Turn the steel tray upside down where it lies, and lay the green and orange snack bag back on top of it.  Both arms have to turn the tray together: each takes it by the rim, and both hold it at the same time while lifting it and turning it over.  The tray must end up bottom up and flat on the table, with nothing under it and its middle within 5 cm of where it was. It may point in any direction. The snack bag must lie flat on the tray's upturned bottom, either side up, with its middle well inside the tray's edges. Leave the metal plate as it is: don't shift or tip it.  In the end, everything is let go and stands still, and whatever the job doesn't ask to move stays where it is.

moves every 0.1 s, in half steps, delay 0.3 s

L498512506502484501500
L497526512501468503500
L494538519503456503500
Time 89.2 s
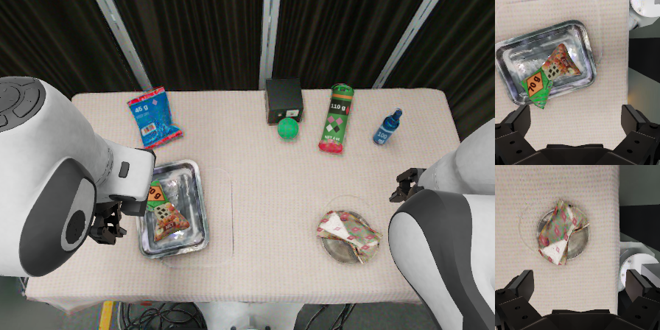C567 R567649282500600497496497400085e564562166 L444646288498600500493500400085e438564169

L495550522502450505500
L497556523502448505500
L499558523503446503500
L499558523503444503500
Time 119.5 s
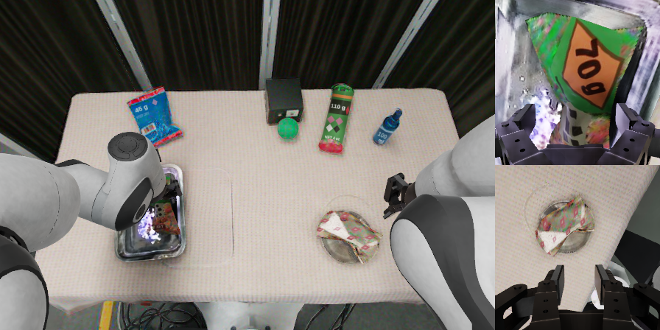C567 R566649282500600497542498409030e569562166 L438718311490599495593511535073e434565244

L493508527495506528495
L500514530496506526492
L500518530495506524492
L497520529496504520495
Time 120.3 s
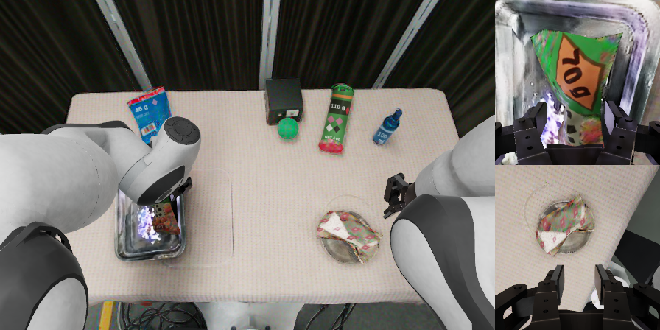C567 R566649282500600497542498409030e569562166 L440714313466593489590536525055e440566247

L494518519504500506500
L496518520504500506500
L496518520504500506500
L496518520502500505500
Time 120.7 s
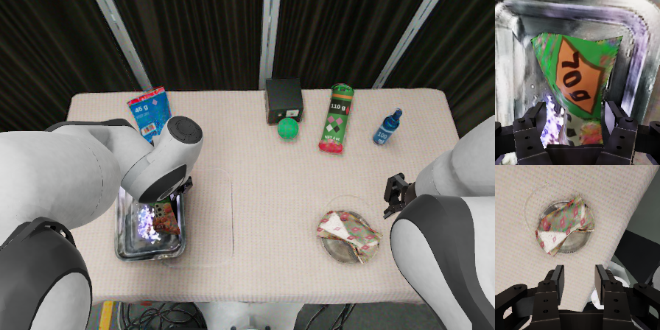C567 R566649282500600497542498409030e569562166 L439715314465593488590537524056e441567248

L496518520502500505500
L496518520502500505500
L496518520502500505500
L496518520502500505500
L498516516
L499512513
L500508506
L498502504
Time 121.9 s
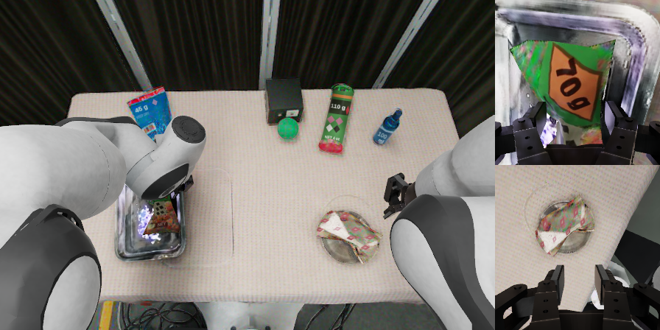C567 R566649282500600497542498409030e569562166 L439717316463592489589538525056e441569251

hold
hold
L499498502502498501513
L498498504500496500513
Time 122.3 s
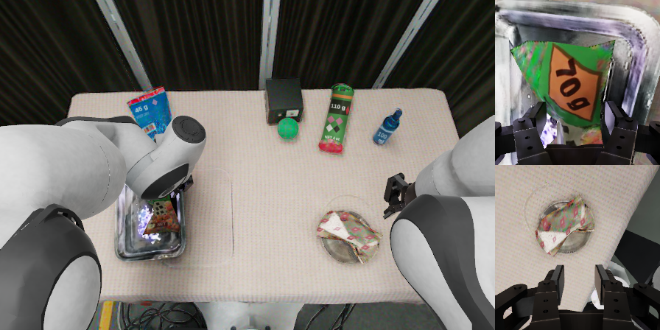C567 R566649282500600497542498409030e569562166 L439717317463592489589539525056e441569251

L498498504500496500510
hold
hold
L504500500
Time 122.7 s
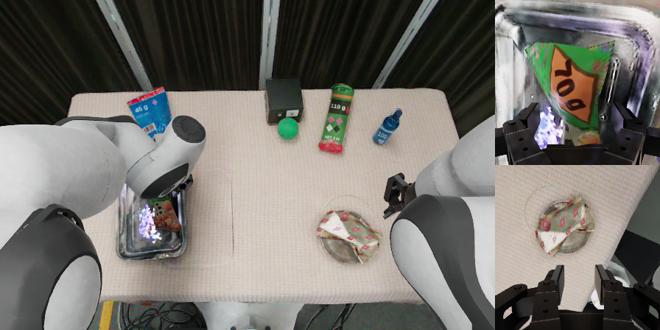C567 R566649282500600497542498409030e569562166 L438717317462592489588539526068e441569251

L505502498
L505502498
L503502497
L503502497
L503502497
L503502497
L503502497
L503502497
L503502497
L498502499501494498500
L494502500501490498500
L491500501500490500460
L493500501500494500460
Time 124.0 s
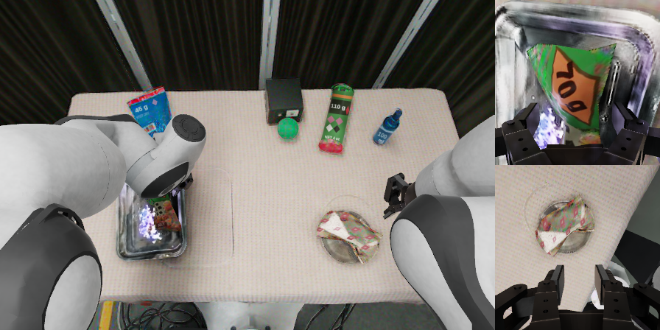C567 R566649282500600497542498409030e569562166 L438717317462592489588539527069e441569251

L497500503500496500460
L499500502499498497460
L499500502499498497460
L499502502498500499461
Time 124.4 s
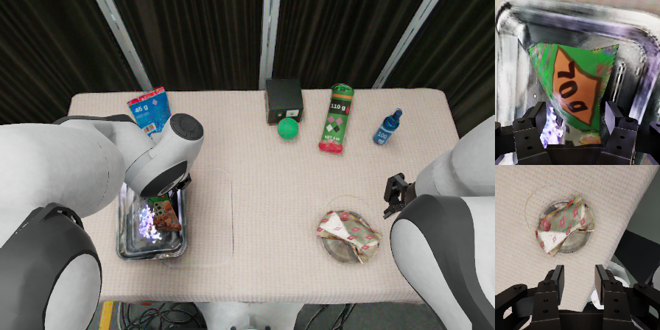C567 R566649282500600497542498409030e569562166 L437717317463592488587539530056e441569251

L497502501498500499461
L497500501500500500461
hold
hold
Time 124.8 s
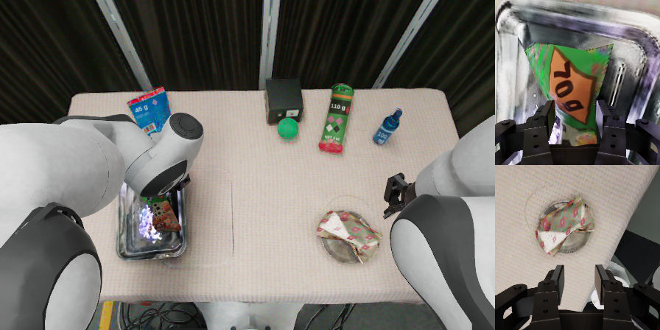C567 R566649282500600497542498409030e569562166 L437717317463592487587539531039e441569251

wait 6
L499482502
L499462502
L500436500
L501412498
L502404494
L503404493
L503430488
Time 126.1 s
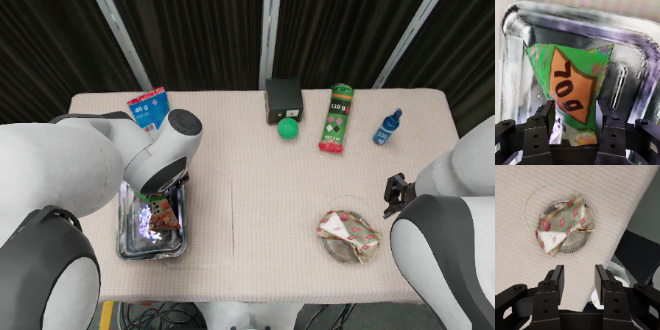C567 R566649282500600497542498409030e569562166 L437714318463592487586539532039e441568250

L502458484
L501480481
L503492477497504497490
L502494479497504497490
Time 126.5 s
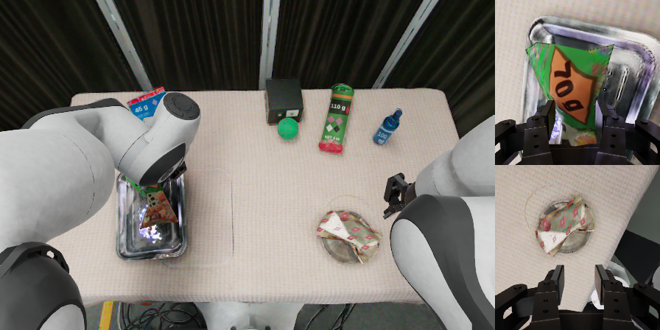C567 R566649282500600497542498409030e569562166 L437702320462592488586539532039e442564243

L501494481
L502492484
L502492484
L502492484
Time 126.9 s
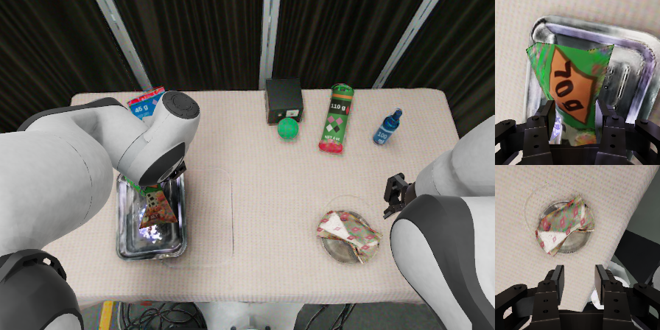C567 R566649282500600497542498409030e569562166 L437702319462592488586539532038e442563241

L502492484
L502492486
L501490487
L499490491
L500492494
L500494494
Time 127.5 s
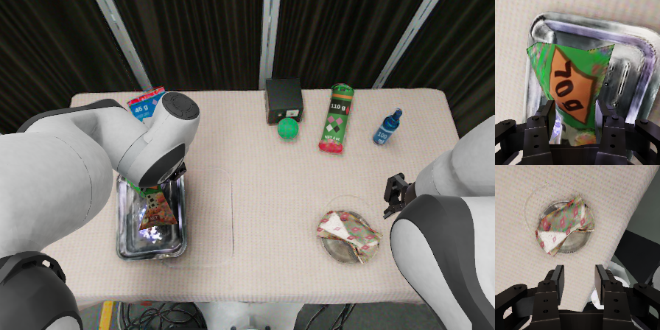C567 R566649282500600497542498409030e569562166 L437702318463592487587539531038e442563241

L500496496
L500496496
L500496496
L500496496
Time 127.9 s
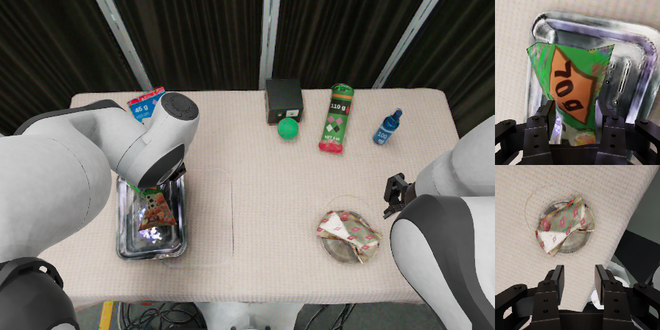C567 R566649282500600497542498409030e569562166 L437701317463592487587539531038e442563240

L502496496
L502496496
L501496498
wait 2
R499502502500484500500 L517498511
R500502504500468500500 L535498525
R500502506502460501500 L557496545500502500490
R501502507502458501500 L572498562
R501502509502460501500 L574502567
R502504510503460499500 L579510571496500505490
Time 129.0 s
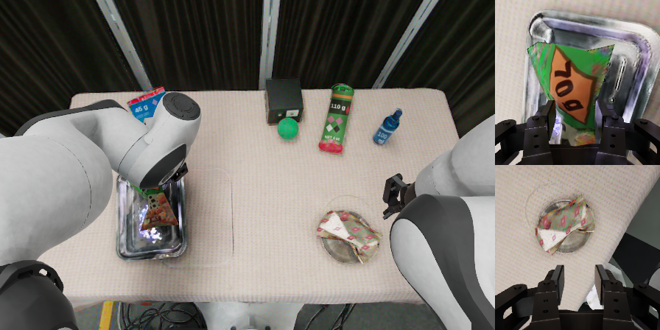C567 R566650282500600497550498413030e569562166 L439700318464592488587538530038e442563240

R504504510503460499500 L580516574496498505490
R504504512503462499500 L577518575496496505490
R505504513503462499500 L580518579498496506490
R505504515504460500500 L580518579498496506490
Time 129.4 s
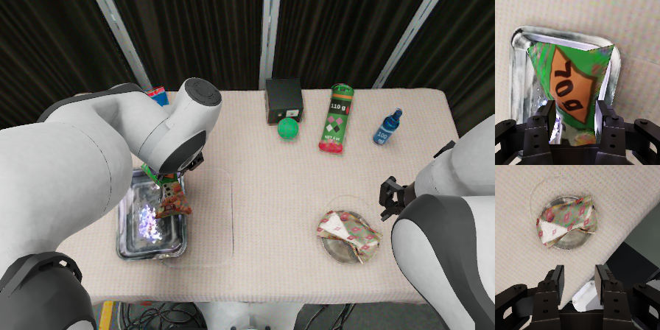C567 R566650282499600497566498425030e571562167 L449698325463592489588538528038e444564244

R505504515505462498500 L579516576498496504490
R505504515505462498500 L581516577498496504490
R503504514505460498500 L580516579498496506490
R503504514504460500500 L576518577498496506490
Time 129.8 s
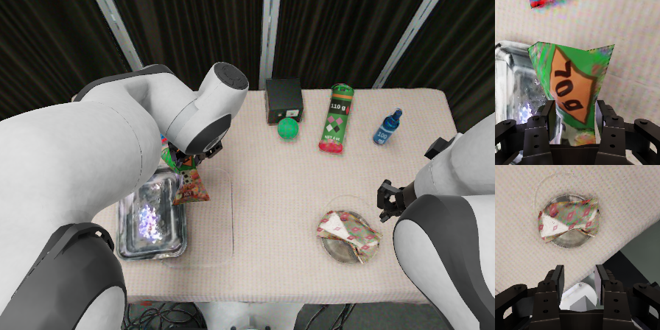C567 R566650283499600497579499438030e573562167 L460698334462592489588539527038e448569251

R503504514504460500500 L580518579498496506490
R503504514504460500500 L582520579498496504490
R505506515505462498500 L581520577498494504490
R504506517505458498500 L577534575498494506490
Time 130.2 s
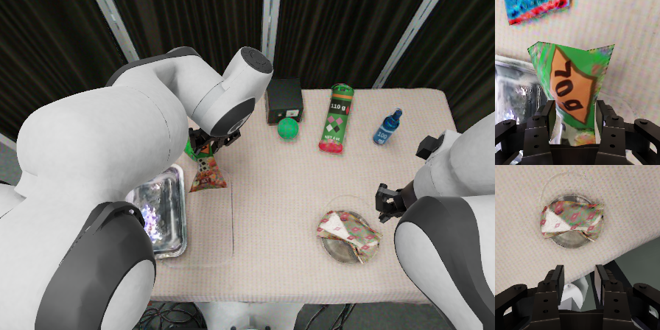C567 R566650283499600497589499454030e575562168 L471697343462592489588540525038e452575258

R502506516505454498500 L573546574498494506490
R503506514504462500500 L557550560500494506490
R503506514504464500500 L539564546500494504490
R503504514504466500500 L520570534500494504490
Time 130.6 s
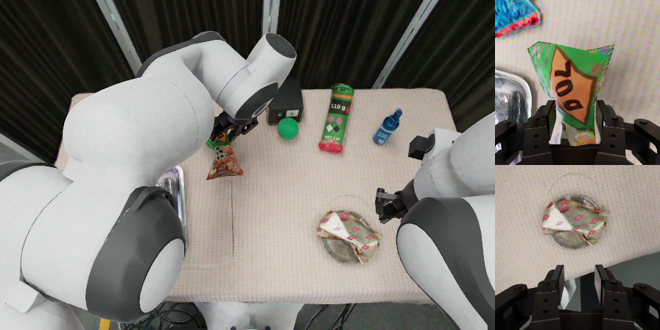C567 R567650284499600498595500470030e577562168 L481697351462592489588540525038e456582264

R503504514504466500500 L508568527500494506490
R503504514504472500500 L503556525501494507490
R501504513503482497500 L503550523504496506490
R502504512503490497500 L504542521504496506490
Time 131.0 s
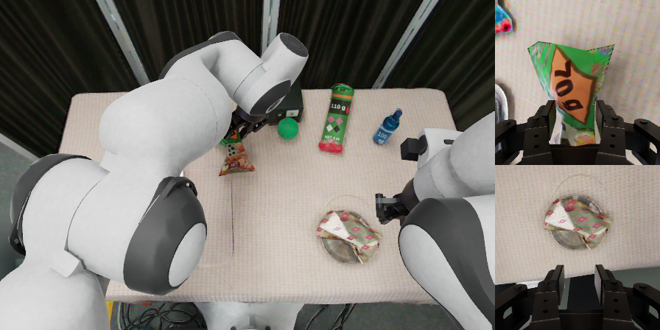C567 R567651285499600498600501490030e579562169 L489704356462592488588540524038e460591270

R502504512503494497500 L503538519506496507490
R502502512503496497500 L502538520507496505490
R502502510 L502538520507498505490
R502502510 L502538520507498505490
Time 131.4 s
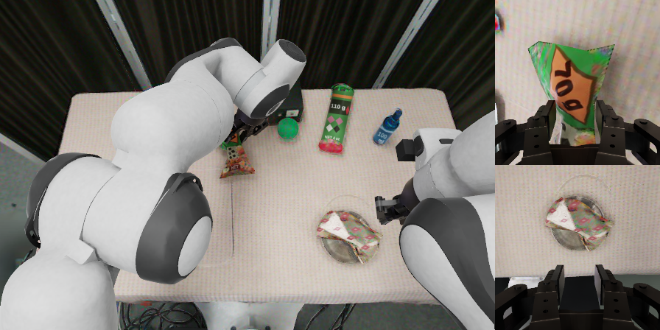C567 R567651285499600498600501498030e580562169 L489709356462591486588541524038e461595273

R502502510 L502540522507498505490
R502502510 L502534522507498505490
R502502510 L503528523507498505490
R501502509 L503524523508498506490
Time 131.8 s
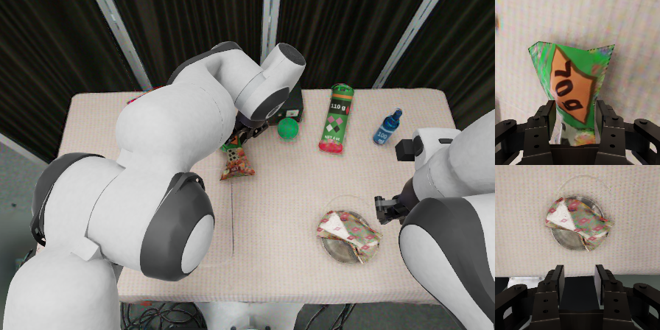C567 R567651285499600498600501499030e580562169 L489712356461591485588541524038e462596273

R500502506 L503520523508498506490
R500502504 L502520520508498506490
L502520520507498505490
L502520520507498505490
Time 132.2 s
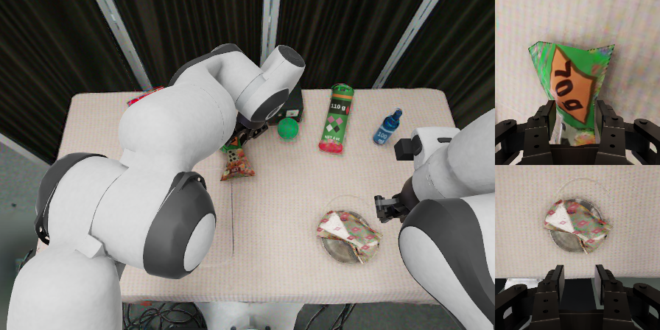C567 R567651286500600499600500500030e581562170 L489714356461591485588541524038e462598274

L500520522507498505490
L501520520507498505490
L501520520507498505490
L501520520507498505490
L501520520507498505490
L501520520507498505490
L501518518507500503490
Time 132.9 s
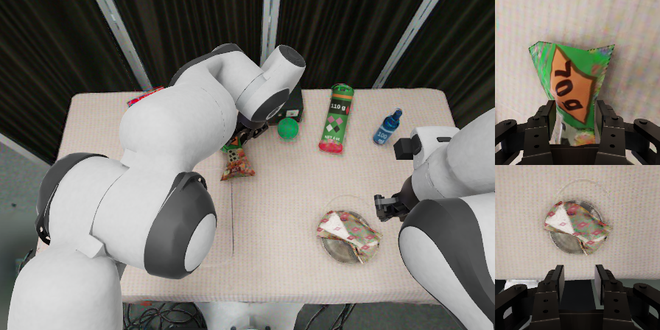C567 R567651286500600500600500501030e582562170 L489714356461591485588541525037e462598274

L503514514506500502490
L501508509
L497500507
L497498507
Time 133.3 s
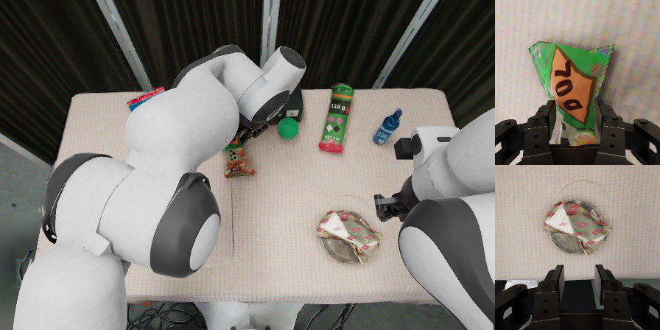C567 R567651286500600500600500500030e582562170 L489716358461591486587542526037e463599274

L496496505
L496498505
L497498503
L497498503
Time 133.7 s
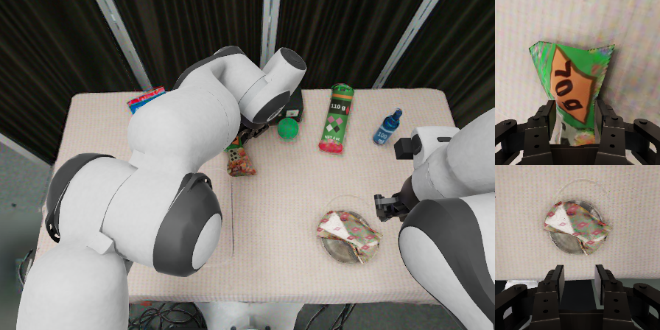C567 R567651286500600500600500500030e582562170 L490716358461591487587541527037e464600275

L497498503
L497498503
L497498503
L497498503
hold
L499500502502500501528
L500500500500500500528
L501500498500500500528
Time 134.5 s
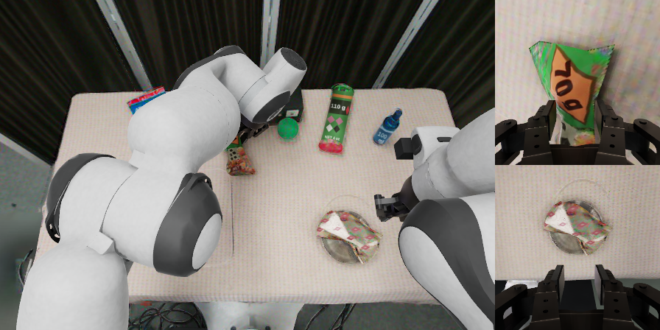C567 R567651286500600500600500500030e582562170 L489716359460591487587542527037e464600275

L499500497500500500520
L499500497500500500511
hold
hold
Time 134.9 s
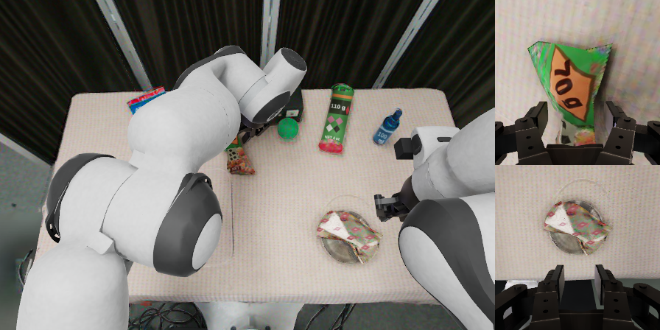C567 R567651286500600500600500500030e582562170 L489716359460591488587542527058e464600275

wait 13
L512472503501500498500
L523448507500502496500
L531420509501502492500
L536402506500502489500
L532412500498500490500
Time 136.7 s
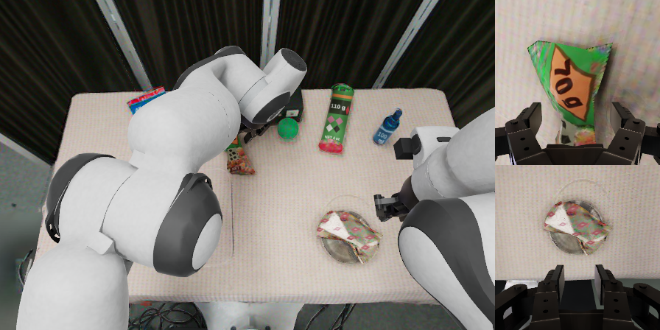C567 R567651286500600500600500500030e582562170 L489716359460591488587542527065e464600275

R485508505500498504500 L497432477496502483500
R469516513499498508500 L464454457495504476500
R461520516500498511500 L445472445494504472500
R440530525498498514500 L427484435496504468500
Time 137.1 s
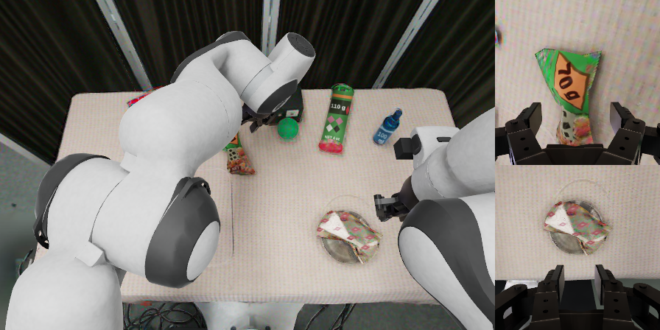C567 R567651286500600500600500500030e582562170 L494704362463593493588537528065e463594271

R425536530498498521500 L419488430498504469500
R415542534497496523500 L419490423500504468500
R433536526496498520500 L443488433499504476500
R434536529496496520500 L445488434499506476500
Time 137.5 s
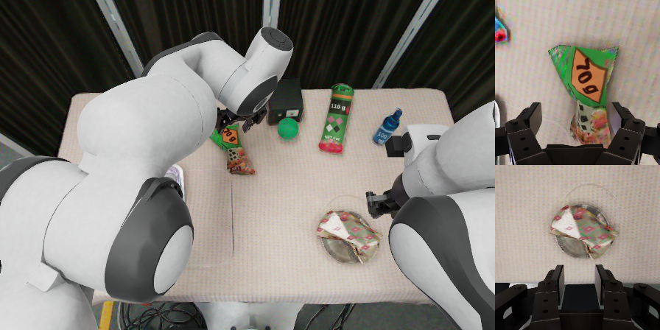C567 R563653289498600500600502501030e581561173 L486701358473596494592527527065e456585267

R430534534495496522500 L447486435502506475500
R420536541496496524500 L439488434503506471500
R436528534498496521500 L449488446502506475500
R435532536497494518500 L442488446502506475465
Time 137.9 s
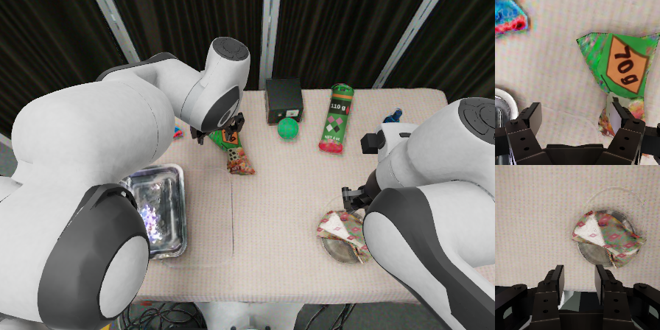C567 R554658292492600500600508502030e581559180 L475701352482598495595518527065e448577261

R430532538498494521500 L442488446504506474465
R422536543497494523500 L439488442505506472469
R438530535499494519500 L453488452505506478478
R437532537499494519500 L448488453505506478487
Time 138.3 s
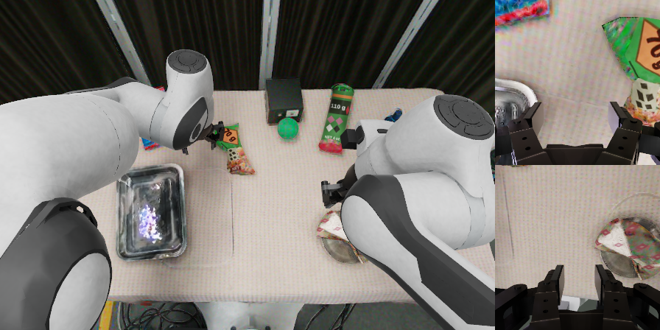C567 R544663296484599499599516503030e579557188 L466701345494600497596507526061e442571254

R434534540498494521500 L448488453505508476500
R425536545497494523500 L441488450505508472500
R440530540499496517500 L451490460505506478500
R439534542499496517500 L447488461507506477500
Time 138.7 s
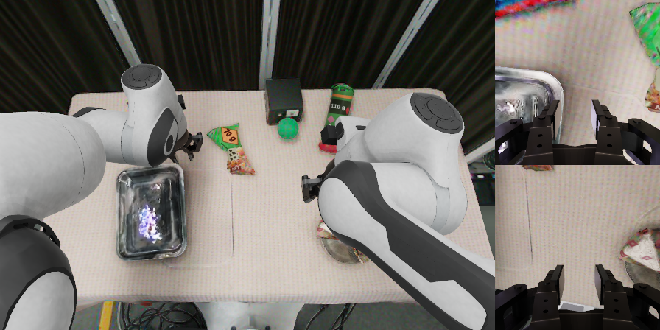C567 R533668300475597497597525505030e576556198 L455701337506600499597495525030e437566247

R434536544499496517500 L447488461508506475500
R424538547500494522500 L442488457509508473500
R442532541500494515500 L454490466508508480500
R440536545500494515500 L452488465507508479500
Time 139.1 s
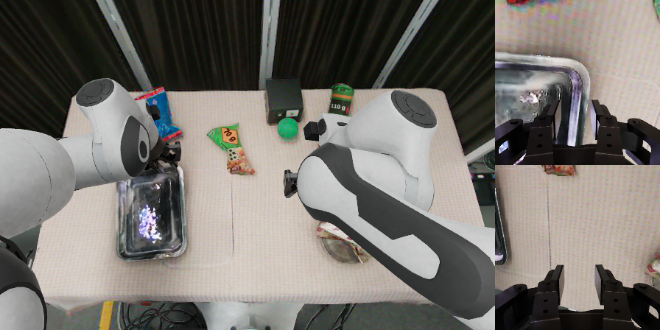C567 R524672304467594496594533506030e570556206 L445701331517599500596483523030e434564242

R435536547501496518500 L453488463508508475500
R426538549502496520500 L448486459508508471500
R441532543502496516500 L462486467505508476500
R438538539502496516500 L455484466506508474500
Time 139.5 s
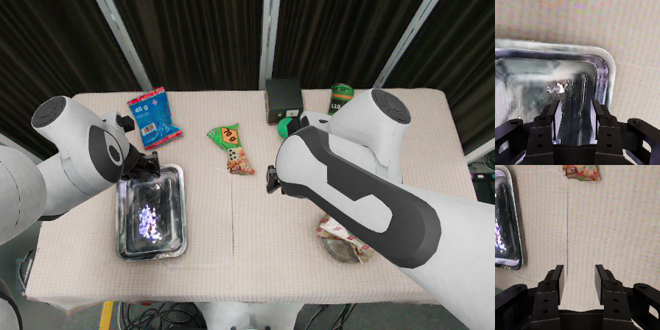C567 R515676308461592494591540507030e564556214 L435702325525597503594475522030e431562238

R431540536501494518500 L455484466507508473500
R418542535500494522500 L446484463509508469500
R434534529499494517500 L458484472506508474500
R432538524499494517500 L455484473509508473500
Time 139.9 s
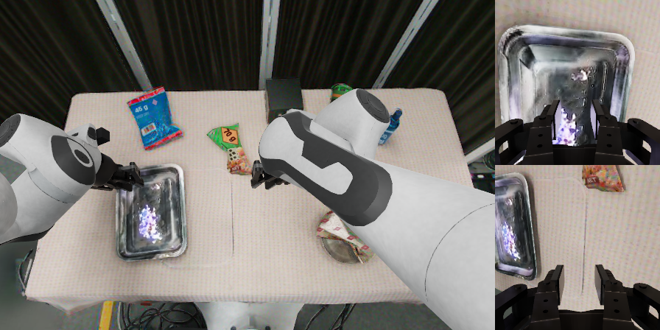C567 R505681313453588494587548508030e555559222 L424702318536593505591464520030e428561235

R428540518501496520500 L454482475510508472500
R419544514500496522500 L446482473511508468500
R436536513499496517500 L458482487510506472500
R436540508499498517500 L456490492510506470500
